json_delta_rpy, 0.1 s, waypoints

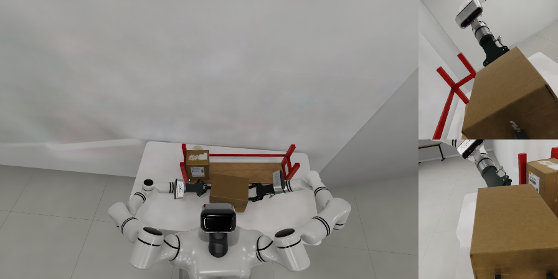R 309 -182 179, 3 82 -58, 98 -13 -13, 62. L 336 38 179, 14 -93 -33, -84 7 -55, 0. Camera -113 19 1331, 55 2 -83, 1 -100 -1

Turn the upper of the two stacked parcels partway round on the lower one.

{"right": {"position": {"x": -0.1, "y": 11.3, "z": 32.2}, "rotation": {"roll": 3.6, "pitch": 3.0, "yaw": 0.1}}, "left": {"position": {"x": -6.6, "y": -6.1, "z": 27.5}, "rotation": {"roll": -1.3, "pitch": 3.4, "yaw": -2.7}}}
